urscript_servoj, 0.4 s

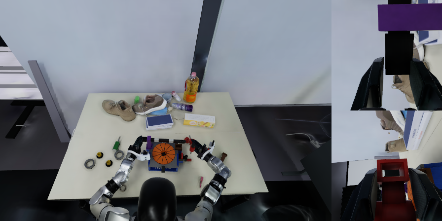R joints -57 -32 -39 59 97 78 -12, 419 -157 149, 73 68 -4, -8 3 -100, 33. L joints -35 44 -27 -13 45 23 -12, 410 128 160, 96 -28 -1, -1 0 -100, 26. Camera -84 -17 987, 66 2 -75, 7 -100 3
servoj([-0.9925, -0.5625, -0.6857, 1.0384, 1.6872, 1.3597, -0.2073]) # right
rq_move(155) # right
servoj([-0.6068, 0.7737, -0.4766, -0.2279, 0.7773, 0.4004, -0.2008]) # left
rq_move(178) # left

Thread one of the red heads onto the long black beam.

servoj([-1.0049, -0.5481, -0.6872, 1.0096, 1.6964, 1.3664, -0.2376]) # right
rq_move(255) # right
rq_move(255) # left
